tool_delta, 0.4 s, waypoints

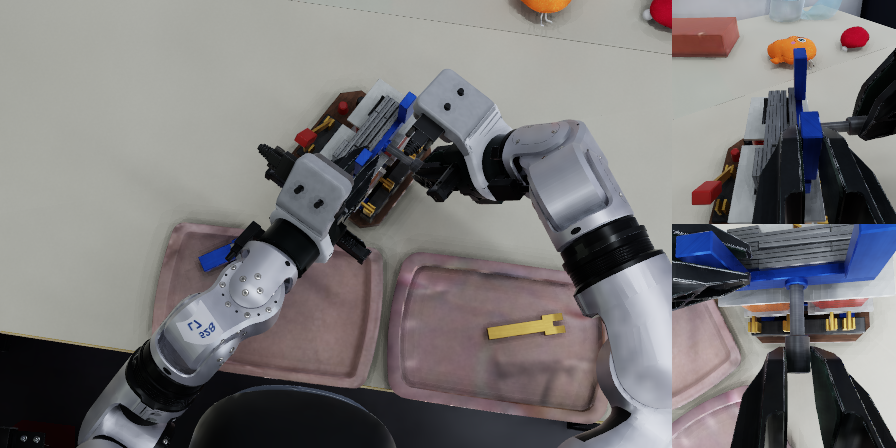R 84 816 260, -55 81 21, 60 21 77, 13. L 27 798 263, 59 24 77, 80 -1 -61, 9. Camera 916, 0 97 25, 100 0 0

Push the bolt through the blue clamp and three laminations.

R494500501500497501487 L499501500498499500491
